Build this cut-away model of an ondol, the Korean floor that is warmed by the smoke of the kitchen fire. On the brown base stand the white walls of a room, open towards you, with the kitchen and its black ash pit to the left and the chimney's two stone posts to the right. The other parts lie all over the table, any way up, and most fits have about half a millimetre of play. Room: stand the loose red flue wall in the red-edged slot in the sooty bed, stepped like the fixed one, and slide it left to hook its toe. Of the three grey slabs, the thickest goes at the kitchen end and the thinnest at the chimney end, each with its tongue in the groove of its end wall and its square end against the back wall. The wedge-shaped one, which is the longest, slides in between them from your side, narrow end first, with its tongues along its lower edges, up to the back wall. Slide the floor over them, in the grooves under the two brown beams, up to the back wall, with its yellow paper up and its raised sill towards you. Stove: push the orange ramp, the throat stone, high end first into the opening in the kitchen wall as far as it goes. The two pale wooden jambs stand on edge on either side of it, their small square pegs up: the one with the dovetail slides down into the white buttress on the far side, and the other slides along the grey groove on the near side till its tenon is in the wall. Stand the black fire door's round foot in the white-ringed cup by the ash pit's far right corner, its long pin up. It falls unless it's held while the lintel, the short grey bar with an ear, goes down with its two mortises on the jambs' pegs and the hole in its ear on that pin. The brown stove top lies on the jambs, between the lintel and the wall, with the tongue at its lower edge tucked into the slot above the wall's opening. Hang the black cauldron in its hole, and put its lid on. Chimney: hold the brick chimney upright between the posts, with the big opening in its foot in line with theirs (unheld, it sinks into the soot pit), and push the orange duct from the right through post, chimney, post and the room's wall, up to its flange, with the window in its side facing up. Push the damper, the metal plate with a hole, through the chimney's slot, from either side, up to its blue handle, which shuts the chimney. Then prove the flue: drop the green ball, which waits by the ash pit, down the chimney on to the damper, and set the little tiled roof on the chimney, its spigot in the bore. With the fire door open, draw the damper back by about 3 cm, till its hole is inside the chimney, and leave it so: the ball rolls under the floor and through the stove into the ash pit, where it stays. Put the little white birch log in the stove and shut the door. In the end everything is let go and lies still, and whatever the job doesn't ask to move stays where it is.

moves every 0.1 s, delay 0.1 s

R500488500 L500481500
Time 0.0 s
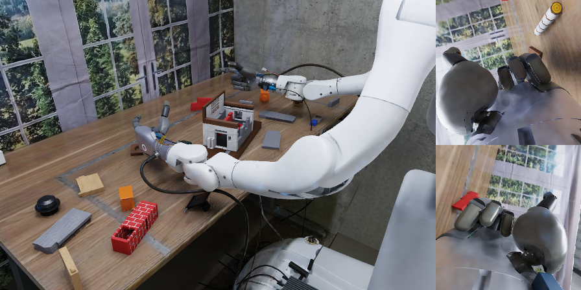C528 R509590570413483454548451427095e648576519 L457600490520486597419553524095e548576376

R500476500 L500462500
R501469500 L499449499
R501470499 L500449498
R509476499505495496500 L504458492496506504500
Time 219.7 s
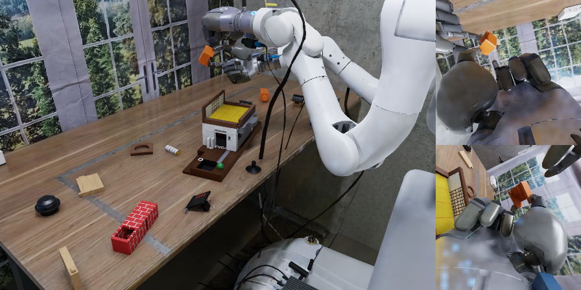C528 R500565523420470448549417473039e640586489 L503550508480579558408464517044e574585398

R500508491509491501490 L498517470506505493500
R500506492508493501490 L496521470504503495509
R500505491509492501490 L499523471505505494509
R500506491509491501490 L497529468504505493505
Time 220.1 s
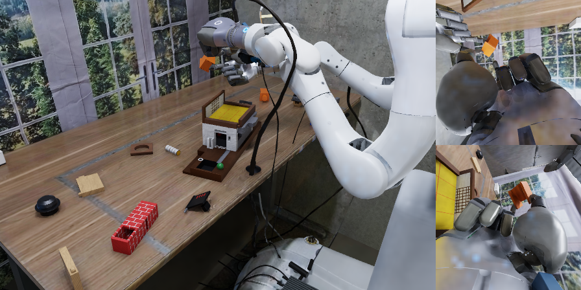C528 R500567519428475435555422469039e644585498 L505557499494574567407472523051e579585383

R499506492509491502490 L495529467504504494507
R499507491510491502490 L495531467504504494506
R499508491510492501490 L496533468504504493500
R500507491510492500490 L495533468504504493506
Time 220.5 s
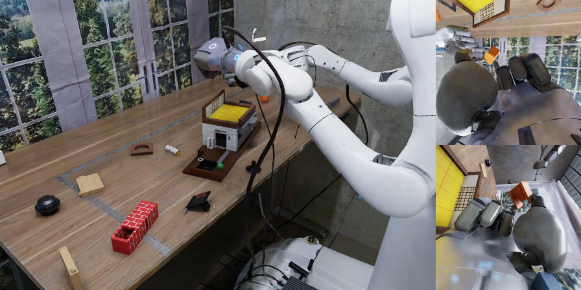C528 R499569515437483424561428466039e645583506 L506566488507568573407478529057e585583369

R500506491510491501490 L496533469504504494506
R499506492510492501490 L495533469503504494500
R499507492510492500490 L496534470503504493505
R500507491510492500490 L496532470504504494505
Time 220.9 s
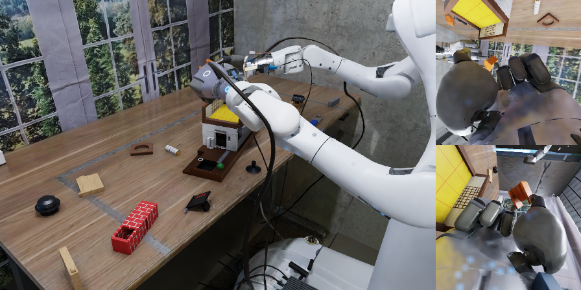C528 R499572510448493415566434464039e645580512 L506577477518562576408484536063e588580360

R499506492510492501490 L497532471504504494500
R499507492510492501490 L497532471504504494500
R499508492511492500490 L497532471505505493500
R500507492511492500490 L497531472504505493500
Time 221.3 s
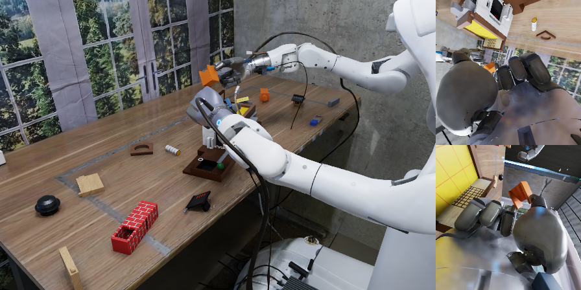C528 R499574506458506410571440463039e643577518 L507588467530554579410488542065e586578355

R499506492510492500490 L496530472504505494500
R499507492510493500490 L497528472505505494500
R499508492511493500490 L496529473505505493500
R500508491511493500490 L498529474505505493500
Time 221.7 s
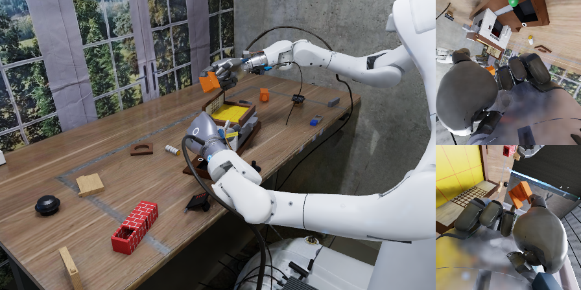C528 R499577502468519407575446463039e640573523 L507599456541544580413493549065e579577354

R499508492511493500490 L499528474505506493500
R499507492511493500490 L499527474505506493500
R499509491513492499490 L497517485503503496500
R500510489516490499490 L496507496
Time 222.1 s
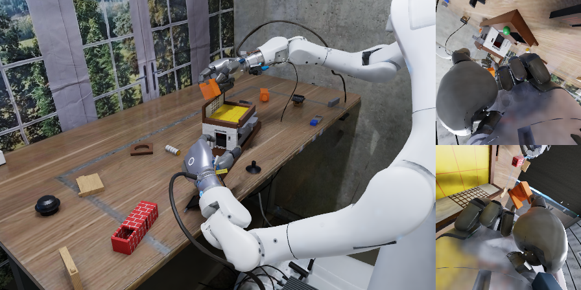C528 R499580498478535409579452463039e637570527 L507609447550535579416497555065e571577355

R499511488517490499490 L498500500
R499511487517491499490 L498499500
R499512487517491499490
R500511487517491498490
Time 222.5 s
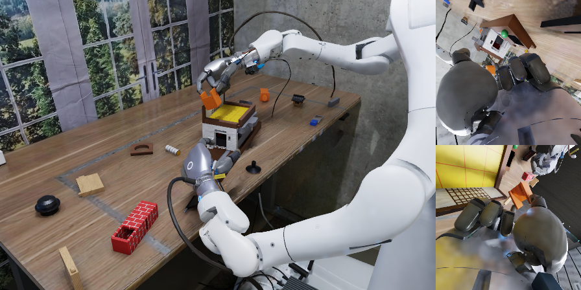C528 R499585493491556418584460463039e631565531 L507609447550535579416497555065e570577356

R500511487518492498490
R499511488518492498490
R500512487517492498490
R499512487518493498490
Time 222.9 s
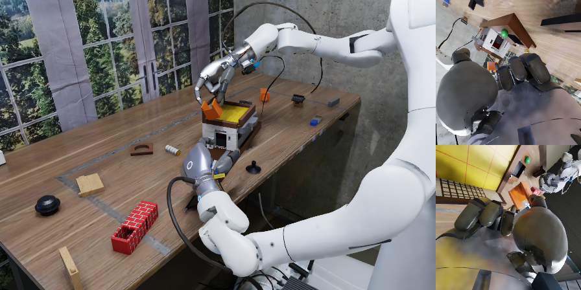C528 R499591488501575434587466463039e625560534 L507608447550535579416496555065e570577356

R499512486518493498490
R499511485518493498490
R500512487518494498490
R500513486518494498490
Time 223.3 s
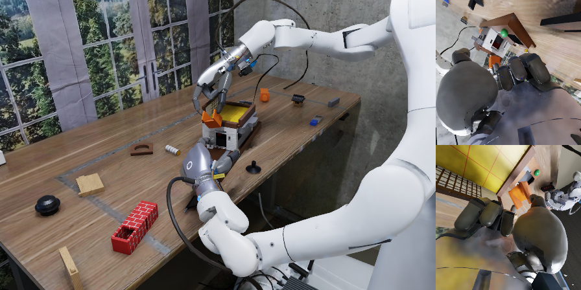C528 R499596483509590457589473463039e617555534 L507609447550535579416497555065e569577356

R500514487518495498490
R500514487519496497490
R501514488519496497490
R500514488519496498490
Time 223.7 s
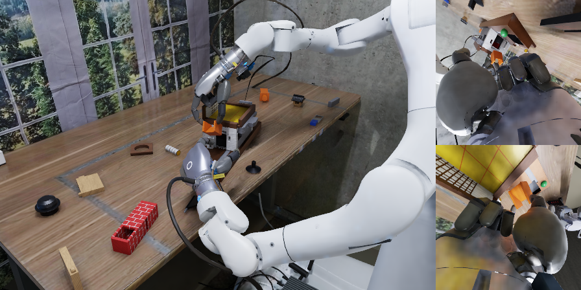C528 R499602479514597483590480462039e608551532 L507609447550535579416497555065e569577356

R500517491519497498490
R501518491519497498490
R501518493519498498490
R501518494519499498490
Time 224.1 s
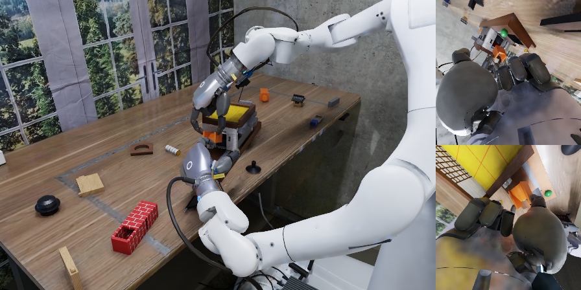C528 R499609476517598510591488461039e598547525 L507609447550535579416497555065e569577356

R501517497518500498490
R501515498516500499490
R501512500513500499490
R501507501507500499490e488488491
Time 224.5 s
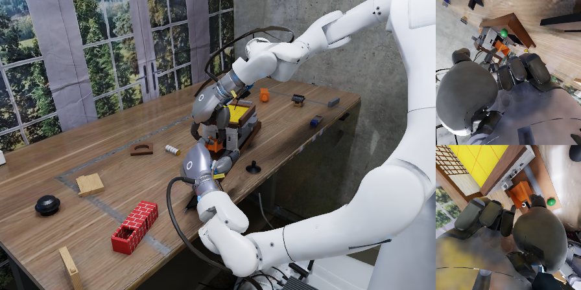C528 R499614474519593532592495460039e590543518 L507609447550535579416497555065e569577356

R499505503505500500490e490488493
R497504505508500501490
R499506502509501501490
R500508502508501500490
